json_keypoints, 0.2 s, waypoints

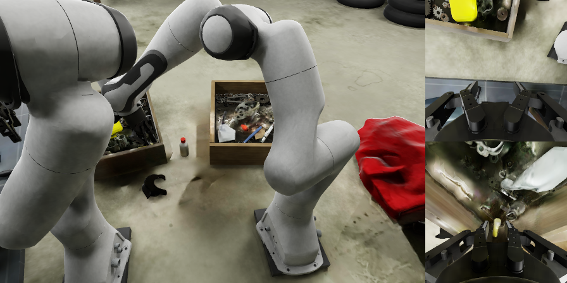R 376 136 89, -16 -30 -94, 90 -44 -1, 32. L 292 503 273, 0 0 -100, -94 -34 -1, 70. Camera -356 -4 794, 70 -10 -71, -14 -99 0
{"right": {"points": [395.0, 172.6, 201.8, 352.3, 147.9, 89.3, 399.3, 124.7, 88.8]}, "left": {"points": [291.2, 502.7, 393.0, 249.5, 487.9, 272.7, 333.9, 518.7, 273.3]}}

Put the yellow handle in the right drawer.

{"right": {"points": [397.8, 173.5, 197.7, 354.3, 149.8, 85.4, 401.2, 127.3, 84.0]}, "left": {"points": [291.8, 504.1, 393.3, 248.8, 488.8, 273.5, 334.0, 519.0, 273.2]}}
